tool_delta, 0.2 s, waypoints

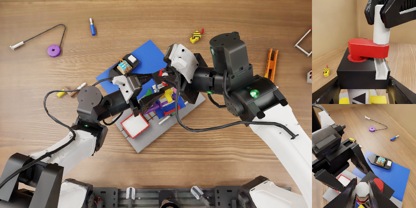R 16 594 266, -79 52 33, 38 -1 93, 15. L -9 668 272, 90 2 43, 44 -3 -90, 51. Camera 890, -1 95 31, 100 1 0

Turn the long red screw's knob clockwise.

R507492514503502499496 L501503502498500502494
